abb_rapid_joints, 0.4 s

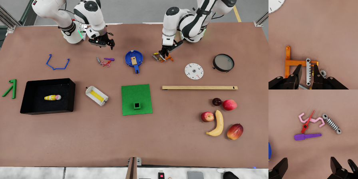R joints 58 -11 2 -163 2 153 73, 175 -207 108, -1 0 -100, -24 -97 0, 89. L joints -49 -6 -3 -165 26 159 -110, 228 259 72, 13 9 -99, 56 -83 0, 28. Camera 819 26 939, -33 -2 -94, 0 100 -2
T_ROB_R: MoveAbsJ [58.3,-11.0,1.8,-162.8,2.1,153.2,73.5], vmax, fine, tool0;
T_ROB_R: g_MoveTo 88.9;
T_ROB_L: MoveAbsJ [-48.9,-5.6,-3.3,-164.6,25.9,158.5,-109.9], vmax, fine, tool0;
T_ROB_L: g_MoveTo 27.8;

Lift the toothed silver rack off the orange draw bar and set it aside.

T_ROB_R: g_MoveTo 89.6;
T_ROB_L: MoveAbsJ [-49.0,-5.9,-3.3,-165.0,25.9,158.5,-109.9], vmax, fine, tool0;
T_ROB_L: g_MoveTo 27.3;
